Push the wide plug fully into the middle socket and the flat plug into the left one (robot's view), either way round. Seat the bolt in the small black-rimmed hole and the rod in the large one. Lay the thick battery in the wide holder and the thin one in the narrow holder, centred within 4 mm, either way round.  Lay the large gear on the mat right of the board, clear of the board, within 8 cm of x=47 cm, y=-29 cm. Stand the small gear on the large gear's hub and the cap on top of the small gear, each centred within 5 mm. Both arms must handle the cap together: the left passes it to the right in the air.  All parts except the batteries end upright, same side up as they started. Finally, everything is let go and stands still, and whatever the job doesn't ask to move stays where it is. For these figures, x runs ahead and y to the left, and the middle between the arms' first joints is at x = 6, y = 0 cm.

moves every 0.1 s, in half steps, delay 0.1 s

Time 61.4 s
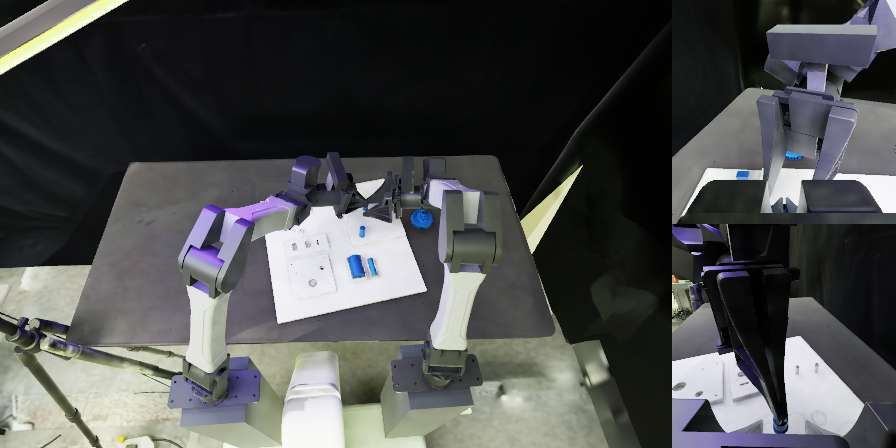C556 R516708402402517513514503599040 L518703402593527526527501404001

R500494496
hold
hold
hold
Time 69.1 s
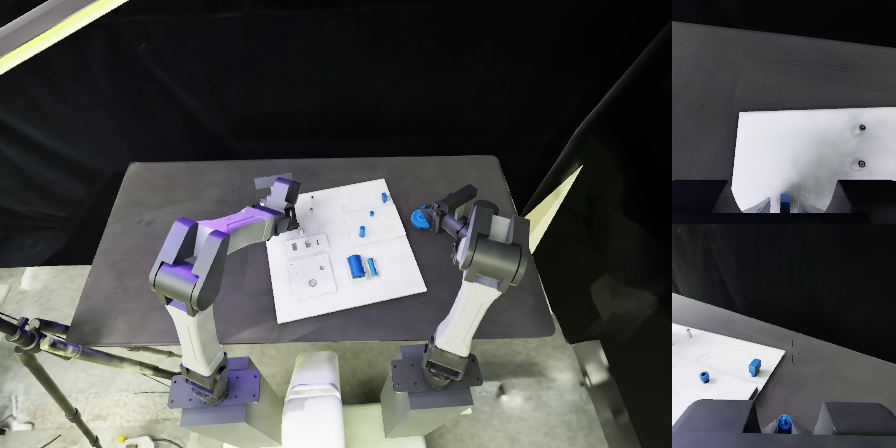C556 R557718409446518582584500555011 L459725401488571569598499518026

R498504496
R498502496
hold
hold
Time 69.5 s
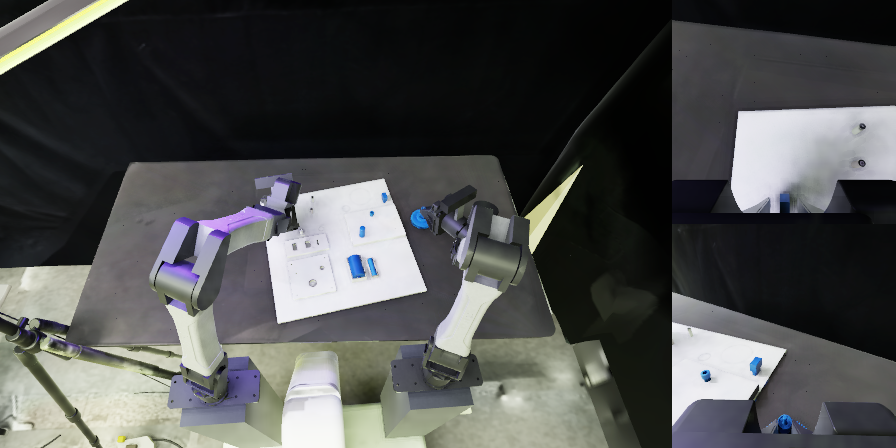C556 R557719409446518582584501555011 L459725401488571569598499518026

hold
R500500500500500502517 L500498500500500500474
R500500500500500502517 L500500500500500500474
R500500500500500502516 L500500500500500500486
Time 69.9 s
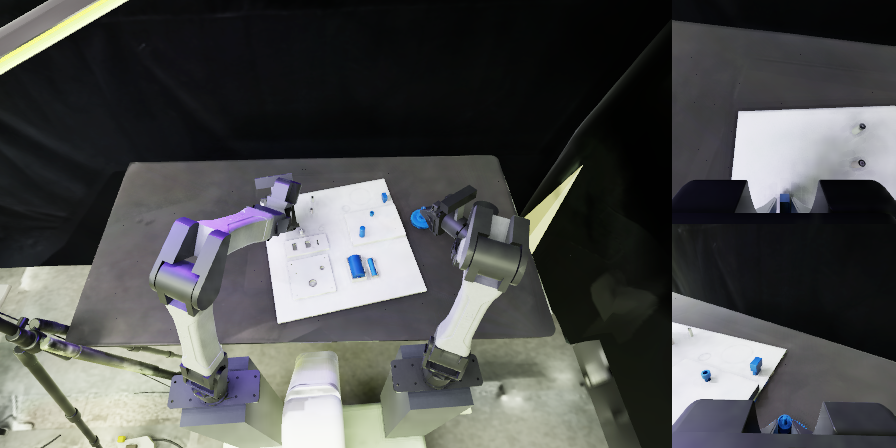C556 R557719408446518582584501555020 L459725401488571569598499518010

L500500500500500500493
L500498500500500502493
L500500500500500502493
hold
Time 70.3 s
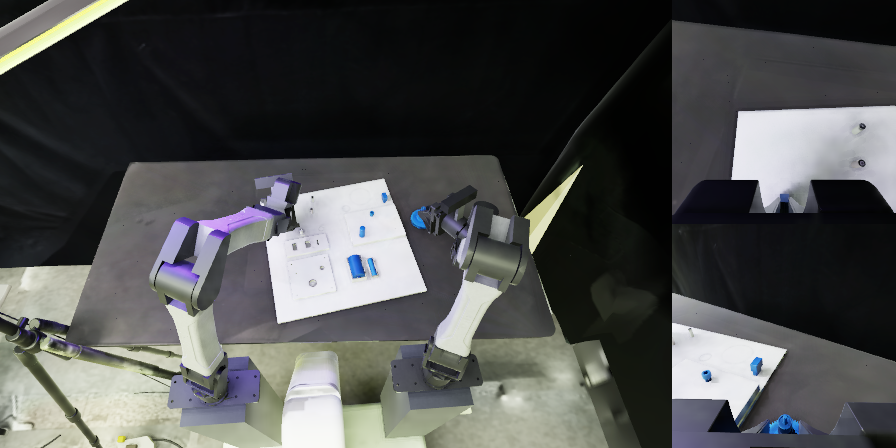C556 R557719408446518582584501555028 L459725401488571569598499518007

R504482496 L498490500502498500493
R507464491 L498482500
R509438485500500498500 L498472500504498498493
R510416481 L498460500506498499493
